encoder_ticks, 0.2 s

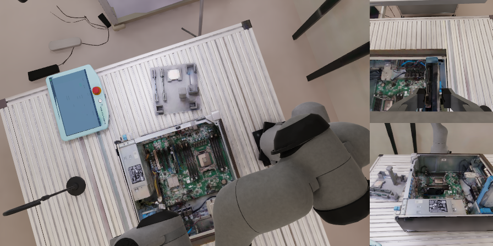R joints 17 11 21 -116 9 128 -39, 452 381 290, -9 17 -98, 89 45 0, 25. Camera 390 69 1169, 1 -8 -100, -99 -17 0
2244,2173,2289,726,2149,3506,1605,25

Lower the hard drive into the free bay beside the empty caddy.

2262,2179,2285,723,2099,3518,1647,0
